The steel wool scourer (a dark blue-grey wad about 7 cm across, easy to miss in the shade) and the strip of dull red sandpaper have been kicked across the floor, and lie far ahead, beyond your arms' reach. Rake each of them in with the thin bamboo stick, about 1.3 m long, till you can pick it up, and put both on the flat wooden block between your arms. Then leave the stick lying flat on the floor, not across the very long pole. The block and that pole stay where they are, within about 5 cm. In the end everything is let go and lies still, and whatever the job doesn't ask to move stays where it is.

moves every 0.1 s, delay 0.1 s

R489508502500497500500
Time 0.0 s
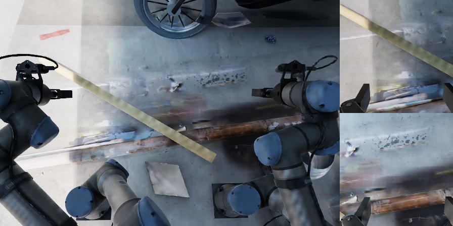C567 R596681348498586550600502500087 L400684345500588548600499501088

R477517503499495499500
R459530505498490499500
R450536507498489499500
R441543508498486499500
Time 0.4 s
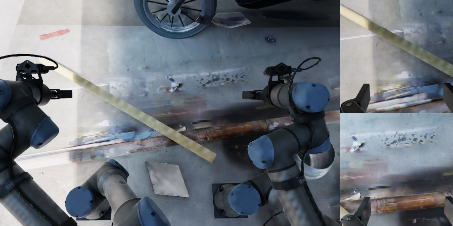C567 R587688349495587549600501508087 L400684345500588548600499501088

R438545509498486498500
R436547509497485498500
R436547509497485498500
R436548509497485498500
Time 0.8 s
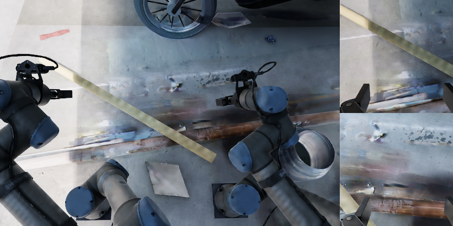C567 R564704352489589545597499526087 L400684345500588548600499501088

R435548508498484498500
R435548508498485498500
R435548508497485499500
R436548509497485498500
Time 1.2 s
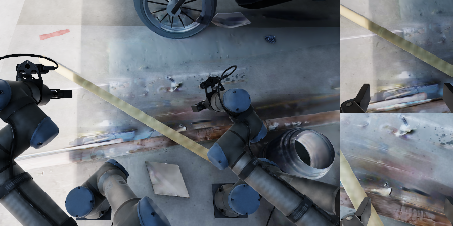C567 R540721354483590539590498544087 L400684345500588548600499501088

R436548509497484498500
R436548508497484498500
R436547508497485499500
R435546508497485499500
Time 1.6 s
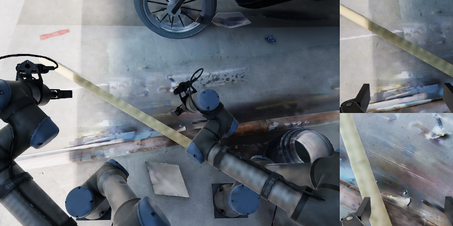C567 R517739357478592532579498561087 L400684345500588548600499501088

R435546509498485498500
R435547509498485498500
R435547509498485498500
R441543508497486499500
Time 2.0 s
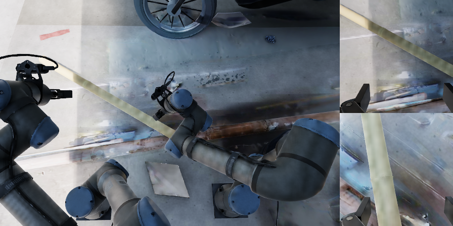C567 R494756360475594524566498575087 L400684345500588548600499501088

R446539507497487499500
R459529505498490499500
R469522504499493499500
R485510502500497500500
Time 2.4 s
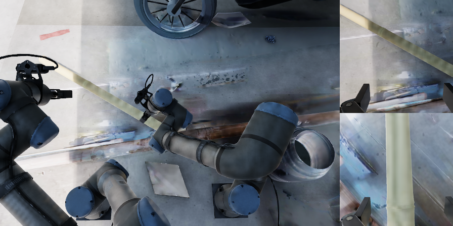C567 R476769362473595518554500584087 L400684345500588548600499501088

R493504501
hold
hold
hold
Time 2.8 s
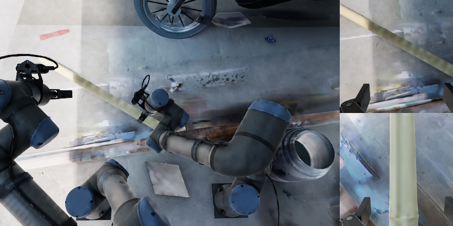C567 R473771362473595517553500585087 L400684345500588548600499501088

R496512502
R493524505
R488543508
R485551511
R485552510
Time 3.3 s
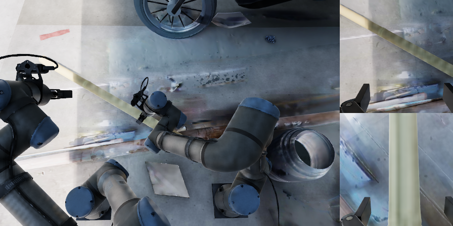C567 R471780364472595517553500585087 L400684345500588548600499501088

R487544509
R491532506
R493525505
R496513503
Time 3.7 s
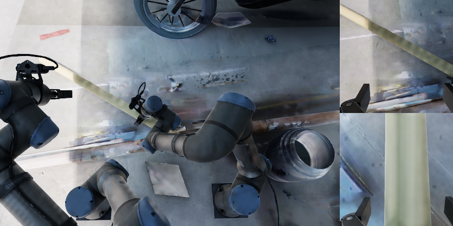C567 R466795366472595517553500585087 L400684345500588548600499501088

R498506502
hold
hold
hold
R500500500500500500460
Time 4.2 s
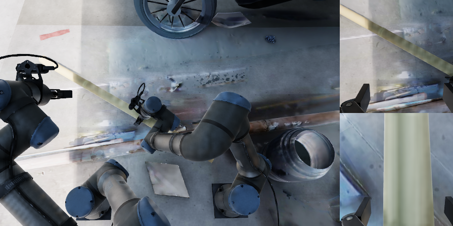C567 R466798367472595517553500585087 L400684345500588548600499501088

R500500500500500500460
R500500500500500500460
R500500500500500500460
R500500500500500500460
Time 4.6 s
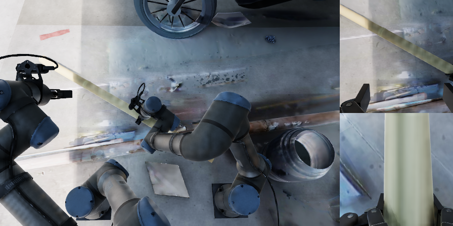C567 R466798367472595517553500585052 L400684345500588548600499501088

R500499500500500500460
R500496500500500500460
R500492500
R500489500
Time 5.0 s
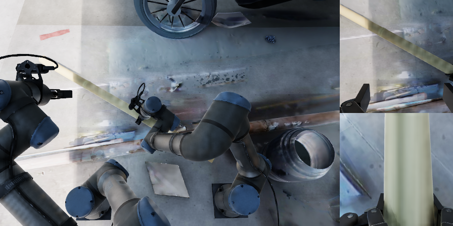C567 R466797367473595517553500585052 L400684345500588548600499501088

R499488501
R499492501
R499495501
R499497501
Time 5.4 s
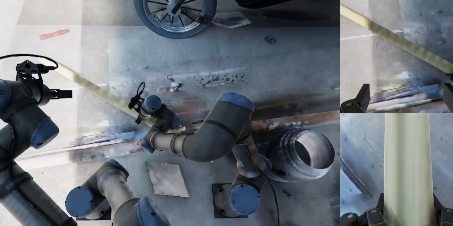C567 R466795367473595517553500585052 L400684345500588548600499501088

R499497501
R499497501
R499498501
hold
hold
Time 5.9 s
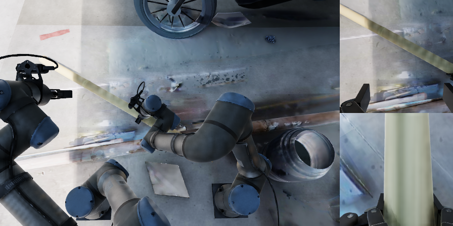C567 R466794367473595517553500585052 L400684345500588548600499501088

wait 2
R512500506500501500490
R524500513500502500490
R544500525500504500490
R554501531500505500490
R563501539500506500490
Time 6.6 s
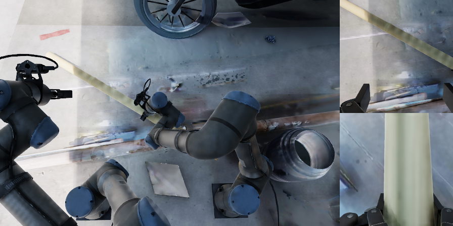C567 R475794373473595518556500583052 L400684345500588548600499501088

R563501542500506500490
R557501551500506500490
R550501557500507499490
R530502567499506499490
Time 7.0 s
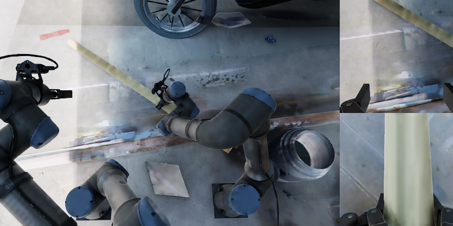C567 R496794390474594521562500579052 L400684345500588548600499501088

R515502572499506499490
R490502575499504500490
R479503572500504500490
R463504569
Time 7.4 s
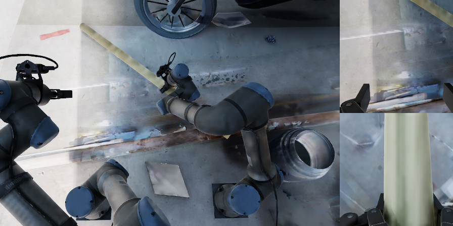C567 R499793417476595522567500574052 L400684345500588548600499501088

R458504565500500500490
R448505559
R443507553499497500490
R436517543500497501490
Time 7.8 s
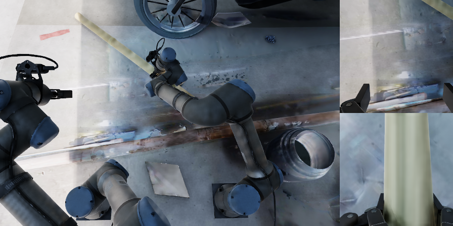C567 R483794440476594522567500574052 L400684345500588548600499501088

R434526536501497501490
R430534523501499501490
R428535516501500501490
R425531506501500502490
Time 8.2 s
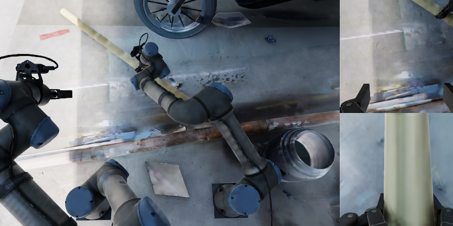C567 R458801453473594523565500576052 L400684345500588548600499501088

R422526500
R443515492501495501490
R465509487500491500490
R494505481500487499490
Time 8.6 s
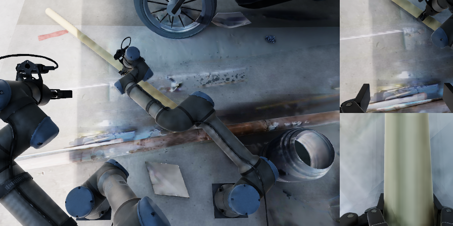C567 R434809452471593524563500577052 L400684345500588548600499501088

R502501479500487500490
R509503476499486499490
R507500477499486500490
R505499476500486500490
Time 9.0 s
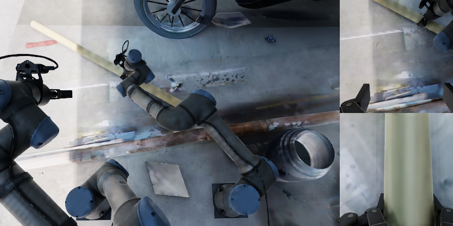C567 R435810445468593518549500587052 L400684345500588548600499501088

R505501474500486500490
R504500474500486500490
R502500473500486500490
R502500475500488500490
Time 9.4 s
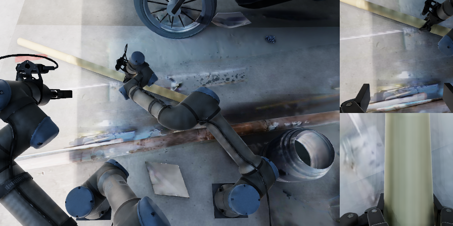C567 R437810436465593512533500594052 L400684345500588548600499501088

R501500478500490500490
R500500481500490500490
R500501480500490500490
R500500480500490500490
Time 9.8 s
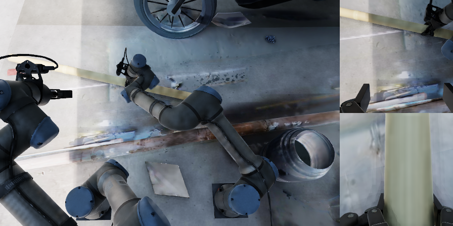C567 R438809429464593508521500598052 L400684345500588548600499501088

R500500480499491500490
R500500480500491500490
R500501480500491500490
R500501480500490500490
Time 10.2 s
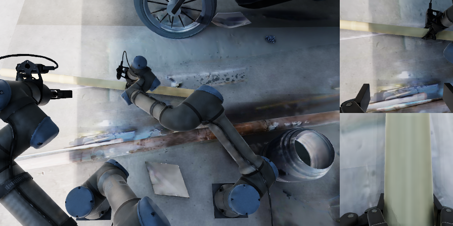C567 R438809422463593504509500600052 L400684345500588548600499501088

R500500480499490500490
R500500481499491500490
R501501482500492499490
R500501487500494500490
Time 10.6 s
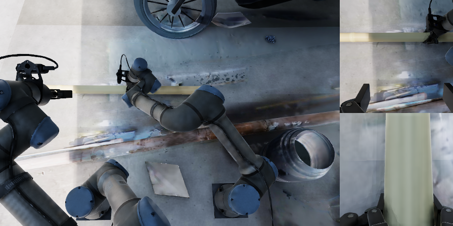C567 R439809416463593499498500600052 L400684345500588548600499501088

R500501490500496500490
R499501495
R500500497
R499500498
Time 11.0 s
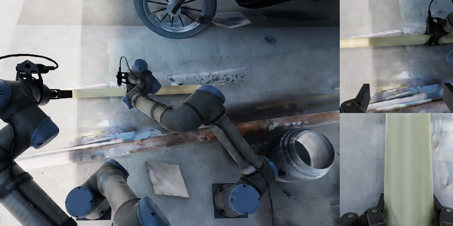C567 R439809413463593498494500600052 L400684345500588548600499501088

R500500498
R500501498
R500501498
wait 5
R505500508 L489508504499496499487
R510500516 L478516508498492498487
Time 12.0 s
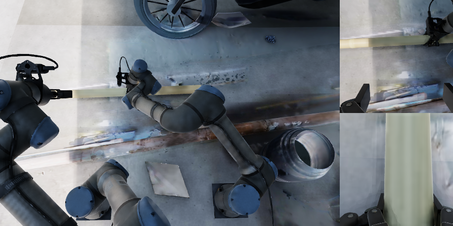C567 R439809413463593497493500600052 L400684345500588548600499501087

R520500529500501498490 L461529514497486496488
R528502535500502496490 L452536517496483496500
R537503539500502494490 L443543520496479495500
R542503539500501493490 L440545521495478495500
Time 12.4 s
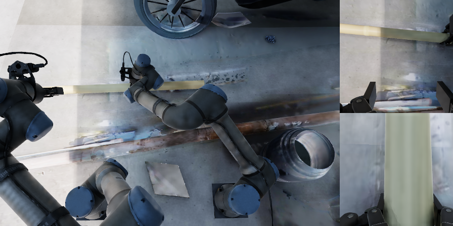C567 R446809423465594498494500600052 L386694350496589545598495519075

R546504535500500491490 L438547521495477494500
R548503533500499490490 L438547521495478494500
R550504529501498488490 L438547521496478494500
R552503529501498487490 L438546521496478494500
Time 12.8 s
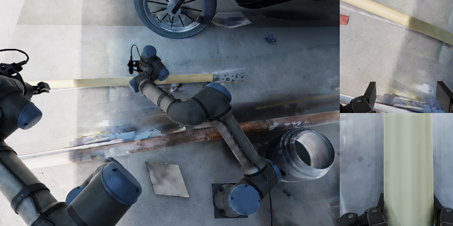C567 R461809435476597498494500600052 L364711357491592537589490545075

R553503526501498486490 L438545522495477494500
R553503525501498486490 L438545522495477494500
R553503523501497485490 L438546522495477495500
R553503523501496485490 L438546521495478495500
